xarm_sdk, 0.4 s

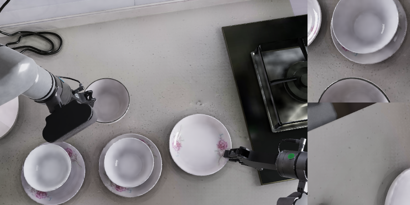R 246 -178 38, 34 57 -75, 37 65 66, 15. L 400 143 94, 6 -23 -97, -25 94 -24, 3. Camera 119 31 938, 31 -5 -95, -16 -99 0
right.set_servo_cartesian([245.6, -177.6, 37.7, 138.4, 0.3, 150.0])
right.set_gripper_position(194)
left.set_servo_cartesian([399.8, 143.1, 94.3, -166.1, -0.4, -165.0])
left.set_gripper_position(45)

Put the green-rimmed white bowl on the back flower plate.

right.set_servo_cartesian([237.5, -194.6, 62.6, 138.7, 0.0, 150.0])
right.set_gripper_position(335)
left.set_servo_cartesian([399.9, 143.0, 94.4, -166.0, -0.4, -165.0])
left.set_gripper_position(0)
